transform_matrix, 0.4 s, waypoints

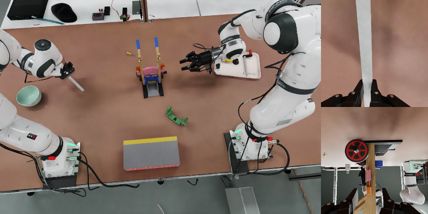R 415 -192 150, -9 96 -26, -100 -9 1, 46. L 477 541 60, 21 16 -97, -67 74 -2, 16. Camera -264 -18 1050, 42 -2 -91, -8 -100 -1
right matrix: 0.014 -0.996 -0.086 0.415 -0.255 -0.087 0.963 -0.192 -0.967 0.008 -0.255 0.150; gripper: 0.046
left matrix: -0.710 -0.673 0.206 0.477 -0.654 0.739 0.162 0.541 -0.261 -0.019 -0.965 0.060; gripper: 0.016

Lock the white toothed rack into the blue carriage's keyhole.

right matrix: 0.014 -0.996 -0.086 0.415 -0.254 -0.087 0.963 -0.192 -0.967 0.008 -0.254 0.150
left matrix: -0.491 -0.869 0.060 0.418 -0.870 0.486 -0.079 0.414 0.040 -0.091 -0.995 0.074; gripper: 0.000
